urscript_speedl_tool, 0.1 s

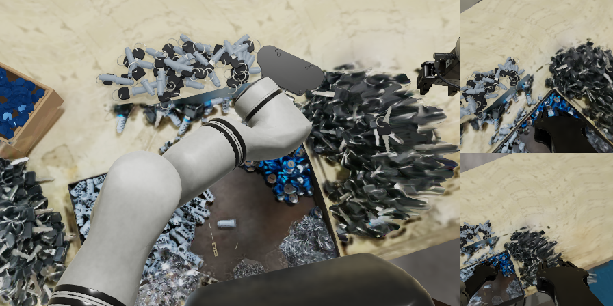R 314 830 294, 0 100 0, 100 0 -6, 35. L 72 971 245, 8 99 14, 89 -1 -46, 24. Camera 1016, 0 97 23, 100 0 0

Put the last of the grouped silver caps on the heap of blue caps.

speedl(in_tool([0.000, 0.000, 0.000, 0.00, 0.00, 0.00]), a=5) # right
rq_move(108) # right
speedl(in_tool([0.000, 0.000, 0.000, 0.00, 0.00, 0.00]), a=5) # left
rq_move(132) # left
